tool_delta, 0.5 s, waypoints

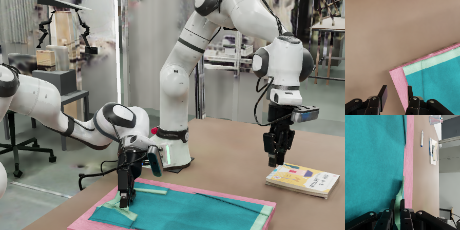R -136 648 1220, -5 49 -87, -13 -87 -48, 12. L 299 545 1288, -7 99 -15, -67 -16 -73, 37. Camera 776, 0 30 95, 100 0 0

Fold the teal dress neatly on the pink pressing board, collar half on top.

R501508503509502514526 L500500500500500500501
